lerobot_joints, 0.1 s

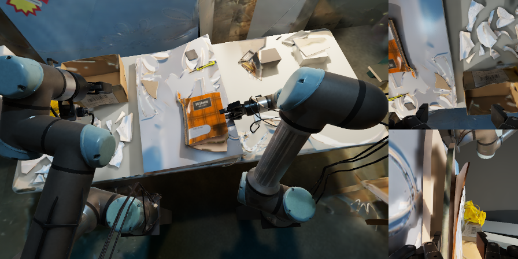R joints 67 -62 120 -82 -32 -64, 439 -95 105, -10 97 -22, 6 23 97, 54. L joints 73 -127 113 -104 -83 -15, 369 363 458, 49 -1 -87, 0 100 -1, 88. Camera -32 53 1023, 40 -1 -92, -5 -100 -2
{"right_j1.pos": 66.9, "right_j2.pos": -62.5, "right_j3.pos": 119.7, "right_j4.pos": -82.2, "right_j5.pos": -31.6, "right_j6.pos": -63.6, "right_grip.pos": 62, "left_j1.pos": 73.2, "left_j2.pos": -127.4, "left_j3.pos": 112.9, "left_j4.pos": -103.9, "left_j5.pos": -82.6, "left_j6.pos": -14.9, "left_grip.pos": 100}

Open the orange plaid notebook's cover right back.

{"right_j1.pos": 66.1, "right_j2.pos": -62.6, "right_j3.pos": 119.3, "right_j4.pos": -81.2, "right_j5.pos": -32.3, "right_j6.pos": -64.2, "right_grip.pos": 62, "left_j1.pos": 82.2, "left_j2.pos": -123.4, "left_j3.pos": 110.8, "left_j4.pos": -106.4, "left_j5.pos": -86.9, "left_j6.pos": -7.1, "left_grip.pos": 100}
